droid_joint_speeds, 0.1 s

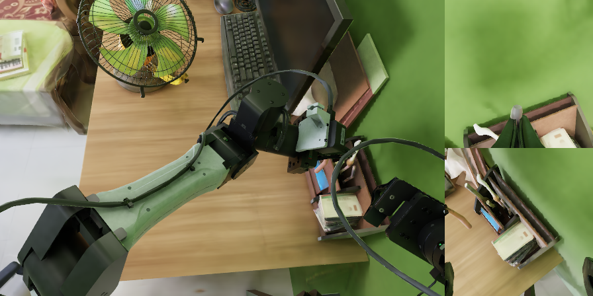R joints -46 51 75 -77 -12 -6, 159 -349 296, 56 -29 -78, -57 -82 -10, 98. L joints -50 125 97 16 54 19, 277 -304 245, -24 -96 -12, -95 25 -17, 4. Camera 95 -61 675, 43 -6 -90, -7 -100 3

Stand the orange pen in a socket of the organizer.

[0.00, 0.00, 0.00, 0.00, 0.00, 0.00, 0.00, -0.04, 0.19, 0.25, 0.01, 0.01, -0.02, 1.00]
